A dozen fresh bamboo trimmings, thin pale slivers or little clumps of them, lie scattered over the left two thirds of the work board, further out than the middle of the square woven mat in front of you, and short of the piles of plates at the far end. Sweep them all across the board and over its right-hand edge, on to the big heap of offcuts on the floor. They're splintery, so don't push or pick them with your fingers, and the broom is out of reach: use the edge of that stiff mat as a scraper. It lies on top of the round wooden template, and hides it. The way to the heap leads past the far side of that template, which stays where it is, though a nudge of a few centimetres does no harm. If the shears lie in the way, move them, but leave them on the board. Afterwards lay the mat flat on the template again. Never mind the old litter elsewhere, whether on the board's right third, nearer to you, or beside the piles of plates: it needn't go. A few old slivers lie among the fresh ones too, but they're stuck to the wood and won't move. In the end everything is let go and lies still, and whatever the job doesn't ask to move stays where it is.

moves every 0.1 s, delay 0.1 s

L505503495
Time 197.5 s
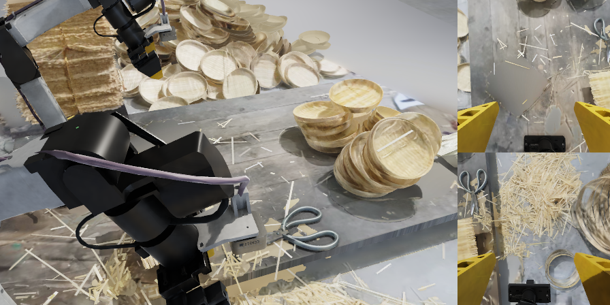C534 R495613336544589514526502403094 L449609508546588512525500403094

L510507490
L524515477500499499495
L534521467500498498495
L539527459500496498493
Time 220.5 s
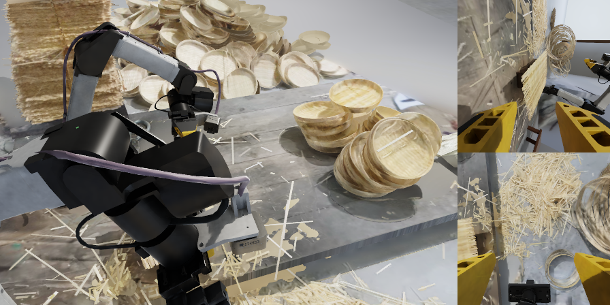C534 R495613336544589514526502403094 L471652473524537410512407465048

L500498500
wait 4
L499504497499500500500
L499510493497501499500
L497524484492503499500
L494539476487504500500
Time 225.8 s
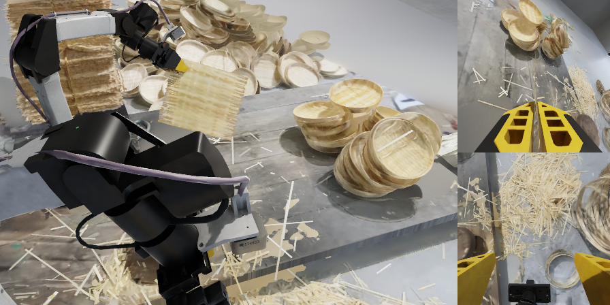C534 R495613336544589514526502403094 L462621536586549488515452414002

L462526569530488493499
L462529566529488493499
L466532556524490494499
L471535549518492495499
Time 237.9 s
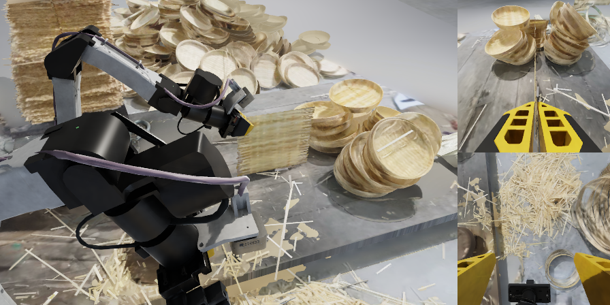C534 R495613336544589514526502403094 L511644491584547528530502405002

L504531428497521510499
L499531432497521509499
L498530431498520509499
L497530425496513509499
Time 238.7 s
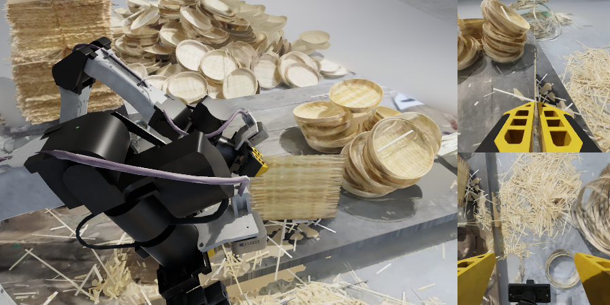C534 R495613336544589514526502403094 L518644444587549502504497400002

L501528434483477504499
L504527437486479504499
L506526437488481503499
L504512450491488502499
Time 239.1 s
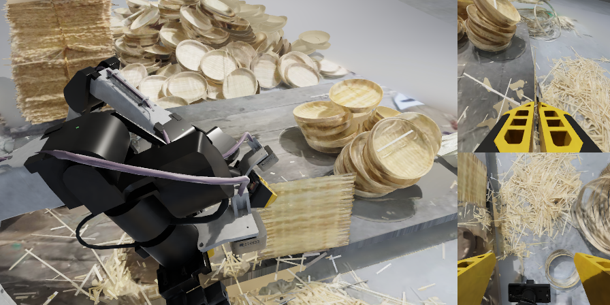C534 R495613336544589514526502403094 L521645416585551511523482404002

L503498463493493501499
L498470492496495498499
L496451511497497495499
L483455535502500497499
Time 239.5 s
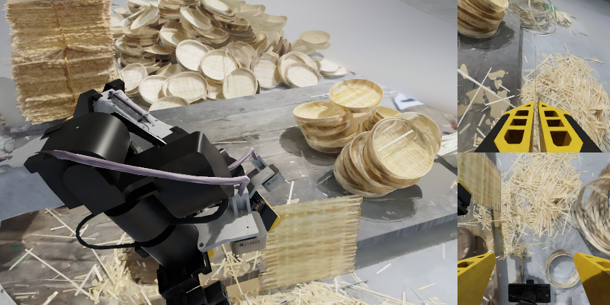C534 R495613336544589514526502403094 L521644402584554509526475407002

L472454552505503499499
L464456565507504500499
L462464568508506501499
L464478562509506502499
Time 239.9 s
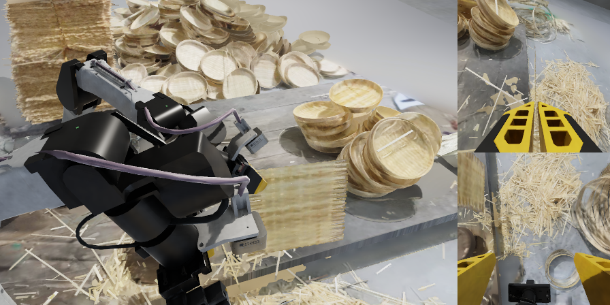C534 R495613336544589514526502403094 L513629416585552508524475406002

L466488554509505504499
L474497540508504504499
L480501529506502503499
L487507518505501504499
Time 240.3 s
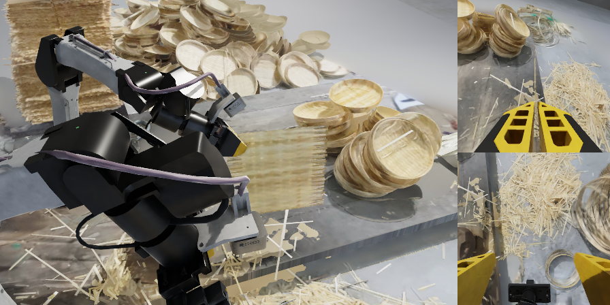C534 R495613336544589514526502403094 L504621432586551507520479404002

L491510512504501504499
L493511509504500503499
L493510509504500503499
L493509509504500503499
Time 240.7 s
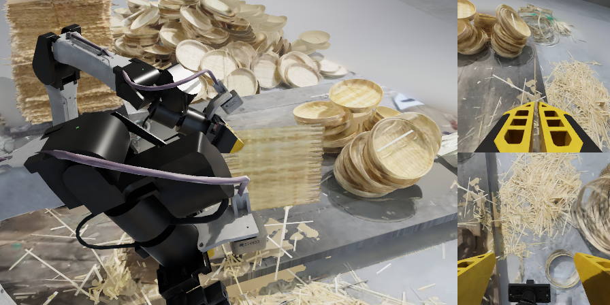C534 R495613336544589514526502403094 L503621433585552506519480404003

L493508509504500503499
L495506508503500502499
L497503506
L498501503
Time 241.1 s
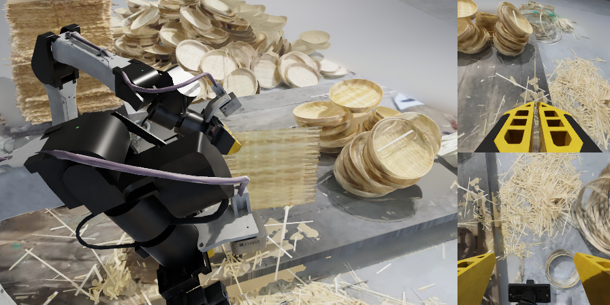C534 R495613336544589514526502403094 L501623435584553507519483403003

hold
hold
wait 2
L497499501497501502499
L494497502494503503499
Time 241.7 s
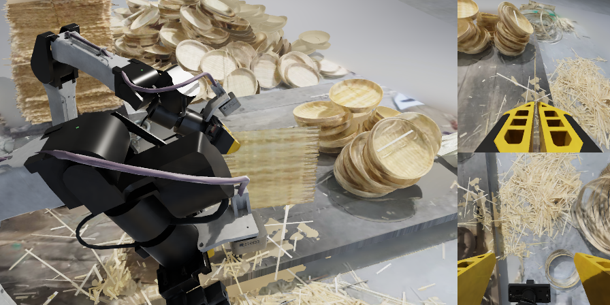C534 R495613336544589514526502403094 L501623435584554508519484403003

L487491503485508505499
L480487503477512508499
L475489500471516510499
L473492495468519511499
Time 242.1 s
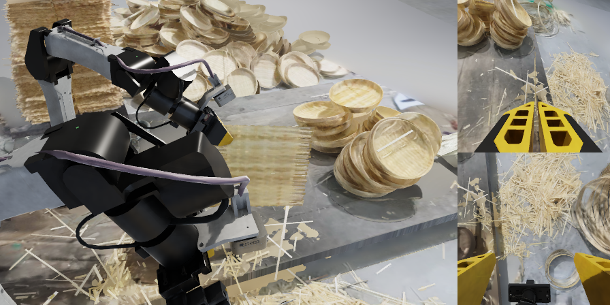C534 R495613336544589514526502403094 L497621439581559499516476404003

L471503491467521514499
L470510489466523515499
L468516488465524516499
L467518487465525515499
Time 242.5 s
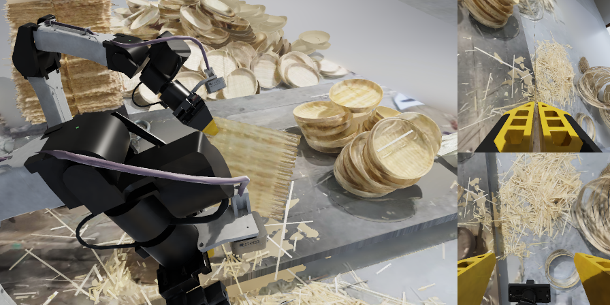C534 R495613336544589514526502403094 L488621444571562466506446416003

L466519486464525514499
L465521487464525514499
L463526488464525514499
L463529490463525514499
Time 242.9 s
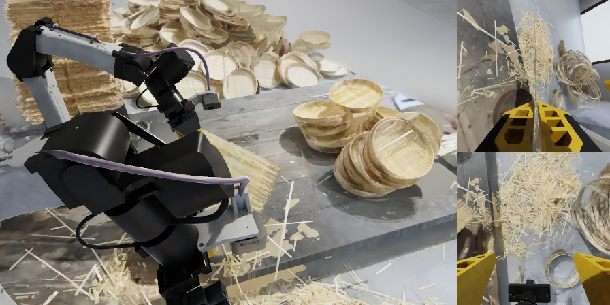C534 R495613336544589514526502403094 L480631446554554435501422437003

L462533491464525514499
L464539493465525515499
L469543494470522514499
L474540495474519510499
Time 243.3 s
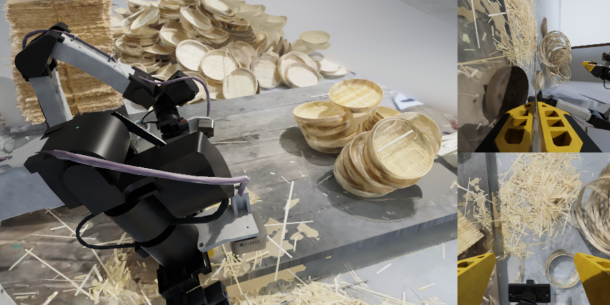C534 R495613336544589514526502403094 L472643446537536414502408462002

L482532495481514504499
L488528496487510501499
L492524496491506501514
L495522497494504501510
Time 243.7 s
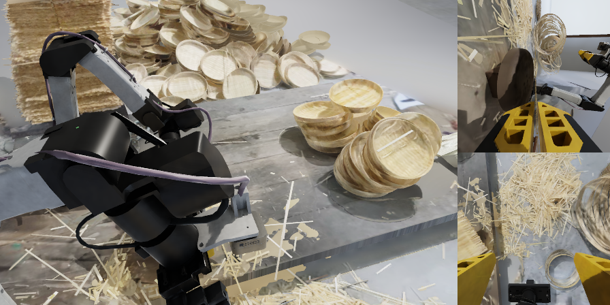C534 R495613336544589514526502403094 L466657446523522405504402479004

L496521498495503503524
L496520498495503505516
L497517498496503504522
L497515498496502504514
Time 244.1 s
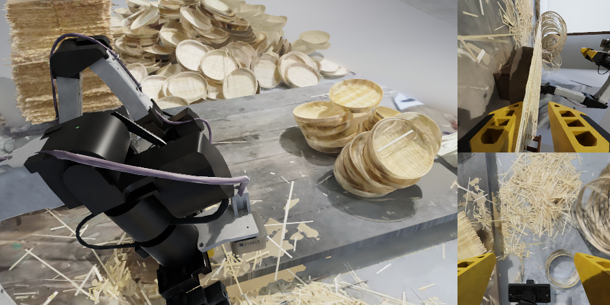C534 R495613336544589514526502403094 L466662445522520405503402480029

L497511499496502502511
L496510498496502504505
L496508498496502504500
L497506498496502504500
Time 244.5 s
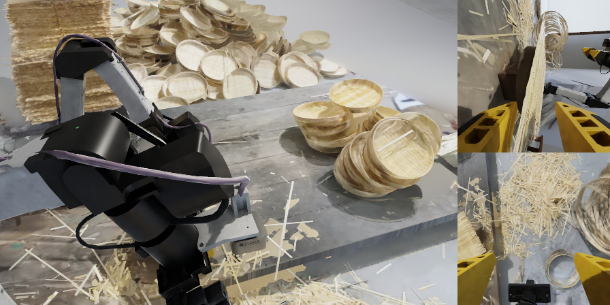C534 R495613336544589514526502403094 L466665445522520404502402480047

L497505499496502505500
L497505498496502505500
L497505498496502505500
L498503499497502503500
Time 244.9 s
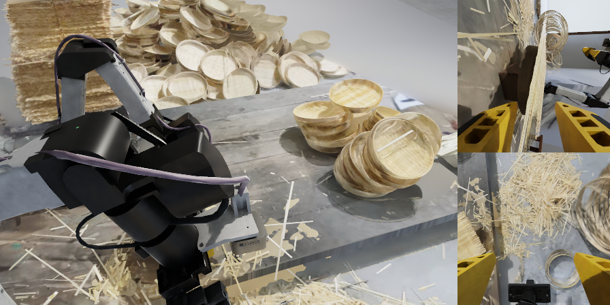C534 R495613336544589514526502403094 L465666445521519404504402481047

L499500499498501501500
hold
hold
hold
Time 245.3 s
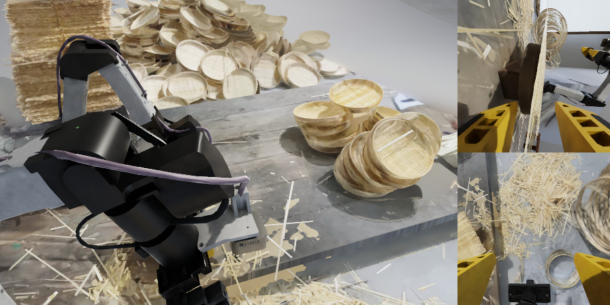C534 R495613336544589514526502403094 L465667445520517404505401484047

hold
hold
L499501506500498500500
L498501513501496500500
L495501529502490501500
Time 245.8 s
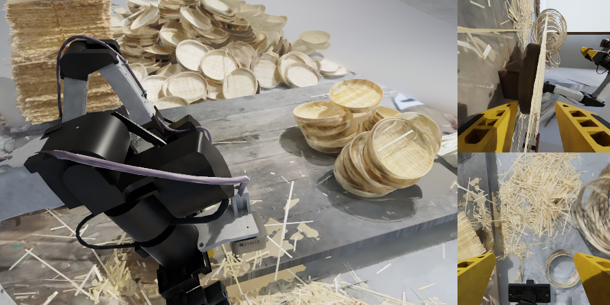C534 R495613336544589514526502403094 L465667446521517404507402484047

L492499541503486499500
L497494549506482497506
L503490552510480496506
L513486554515478501507
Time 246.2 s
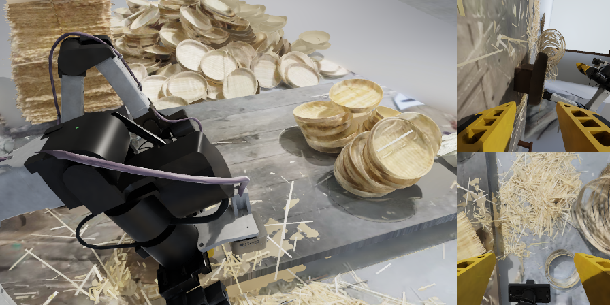C534 R495613336544589514526502403094 L463667460536520409517402486051

L520484555518477507500
L526478559520475511506
L529471564522473512500
L521467567521470514506
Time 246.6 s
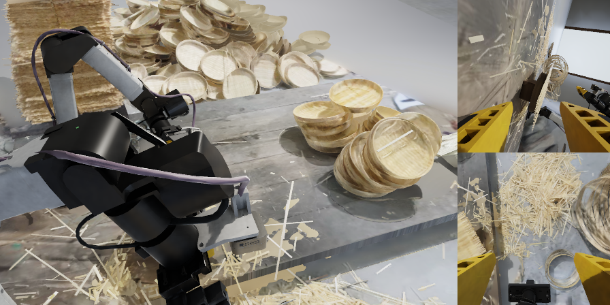C534 R495613336544589514526502403094 L466663477553536423534408480059

L514465568520468515500
L504463568519466515506
L497459568518465515500
L487456566518463514506
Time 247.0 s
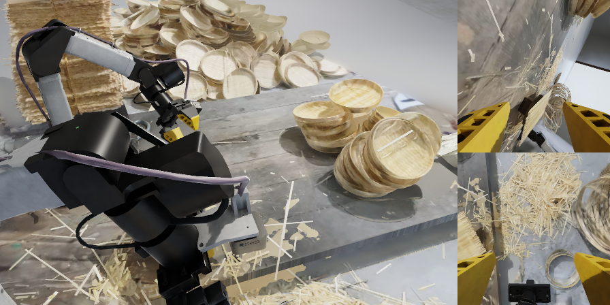C534 R495613336544589514526502403094 L468653496564557449557420481067

L480453564517462513500
L475454557516465512505
L473456551515467510500
L478466539513475507500
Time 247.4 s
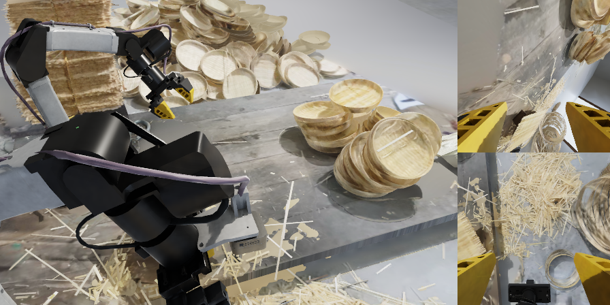C534 R495613336544589514526502403094 L460641512566572479573432495073

L482473529511480505500
L489481519508488503500
L493484513507492501500
L495485510506495499500
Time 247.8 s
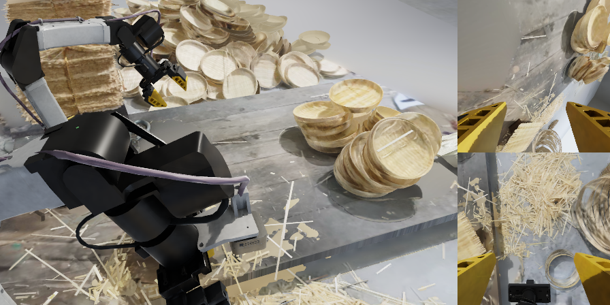C534 R495613336544589514526502403094 L456636518563577494577437504074

L496485508506496499500
L497485507506497499500
L497485506506497499500
L498487505505498498500
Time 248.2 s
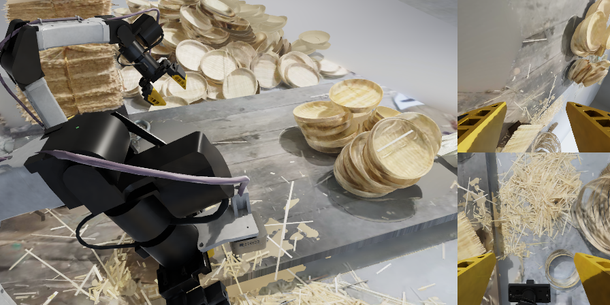C534 R495613336544589514526502403094 L455635520563578497578437505074

L498492503503499499500
L499497502
hold
hold
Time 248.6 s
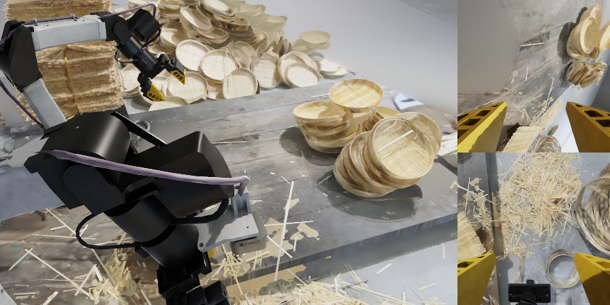C534 R495613336544589514526502403094 L455632520564577500577436504074

hold
hold
hold
hold
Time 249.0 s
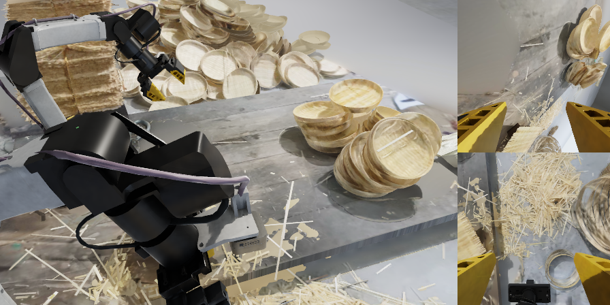C534 R495613336544589514526502403094 L455632521564577501577436504074

hold
hold
hold
hold
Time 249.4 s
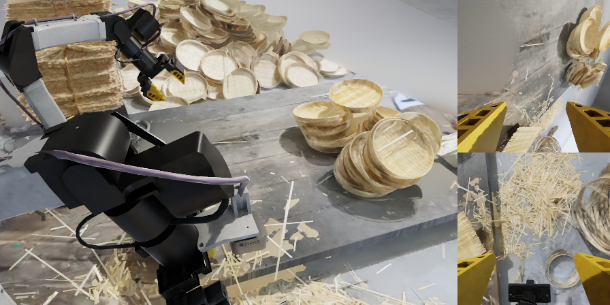C534 R495613336544589514526502403094 L455632521564577501577436504074

hold
hold
hold
hold
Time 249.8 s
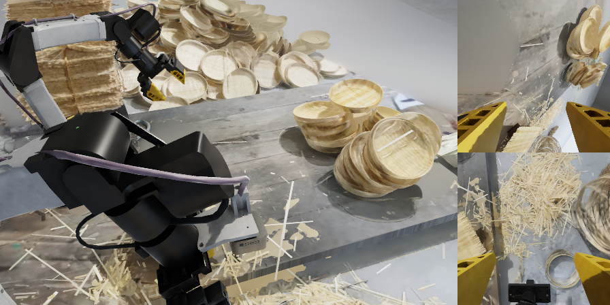C534 R495613336544589514526502403094 L455632521564577501577436504074

done
